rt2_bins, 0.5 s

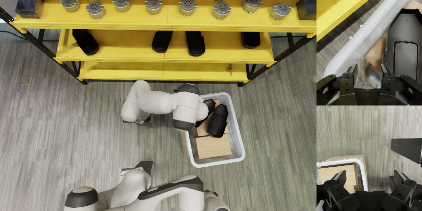R 338 -252 711, 0 -2 -100, -100 0 0, 85. L 423 322 331, 22 30 -93, 73 -68 -5, 39. Camera 125 4 1648, 0 23 -97, 100 -2 0

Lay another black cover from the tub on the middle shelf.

0 128 128 128 128 128 128 0 120 105 122 136 119 115 138
